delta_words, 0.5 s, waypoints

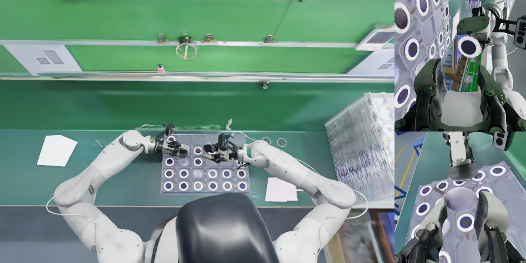R 36 987 329, -98 17 9, 13 24 96, 35. L -41 990 339, 98 20 -7, 21 -97 9, 43. Camera 1108, 0 92 40, 100 0 0

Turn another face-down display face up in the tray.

R left 10 up 1 away 2 tipaway 3 ccw 3 tipleft 7 close 10 L right 14 up 2 near 8 tipnear 3 ccw 3 tipright 7 close 1
